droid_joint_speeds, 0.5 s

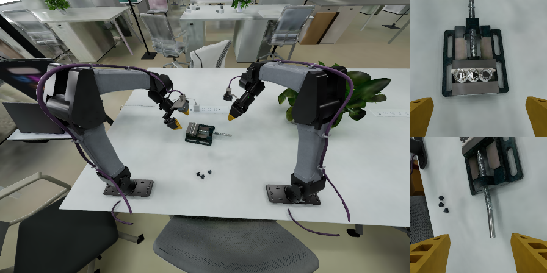R joints 21 127 111 -86 -43 -43, 320 -103 128, -40 57 -72, 71 -30 -63, 59. L joints -18 111 83 -61 40 84, 315 138 109, -17 -62 -77, -97 23 4, 93. Camera -79 2 554, 55 4 -83, 4 -100 -2

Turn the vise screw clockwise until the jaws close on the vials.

[0.00, 0.00, 0.00, 0.00, 0.00, 0.00, 0.36, 0.00, 0.01, 0.02, -0.02, -0.01, 0.00, 0.00]
